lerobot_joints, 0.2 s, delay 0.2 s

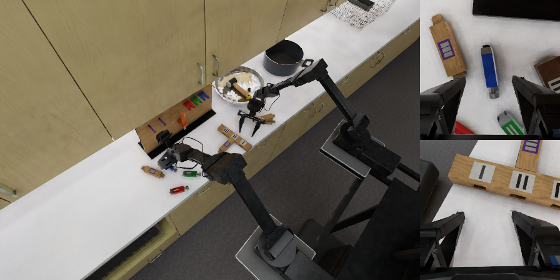R joints 2 59 -4 -130 -63 39, 418 -144 22, -20 68 -71, 96 29 0, 64. L joints -5 50 -11 19 27 -18, 580 267 67, 41 10 -91, -1 -99 -12, 63. Camera 85 525 1132, 35 -39 -86, -75 -67 0
{"right_j1.pos": 2.2, "right_j2.pos": 58.8, "right_j3.pos": -4.4, "right_j4.pos": -130.2, "right_j5.pos": -62.8, "right_j6.pos": 39.4, "right_grip.pos": 99, "left_j1.pos": -5.4, "left_j2.pos": 50.4, "left_j3.pos": -11.2, "left_j4.pos": 18.6, "left_j5.pos": 27.0, "left_j6.pos": -18.0, "left_grip.pos": 97}

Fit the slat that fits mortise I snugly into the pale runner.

{"right_j1.pos": 2.2, "right_j2.pos": 58.8, "right_j3.pos": -4.4, "right_j4.pos": -130.2, "right_j5.pos": -62.8, "right_j6.pos": 39.4, "right_grip.pos": 100, "left_j1.pos": -1.5, "left_j2.pos": 51.5, "left_j3.pos": -11.4, "left_j4.pos": 26.0, "left_j5.pos": 22.8, "left_j6.pos": -33.8, "left_grip.pos": 98}
